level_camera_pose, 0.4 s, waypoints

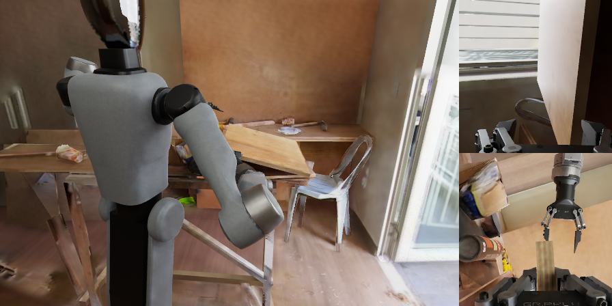R -14 434 1133, -29 -5 96, 28 -96 4, 18. L -52 379 1460, 91 38 17, -37 93 -4, 71. Camera 572, 0 36 93, 100 1 0
R496609533471495596528404504018 L487595615591538517463593496071

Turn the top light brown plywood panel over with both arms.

R500597534472492596537407503000 L487595615591538517462593496070
